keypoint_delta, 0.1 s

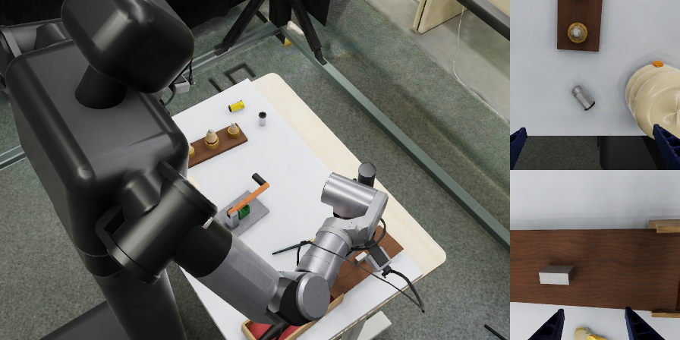R 223 1266 617, 14 99 0, -79 11 -60, 48. L -240 1174 919, 14 99 10, 58 0 -82, 103. Camera 1369, 0 83 56, 100 0 0

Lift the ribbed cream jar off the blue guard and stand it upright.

R436485489513499477508495468 L500500500
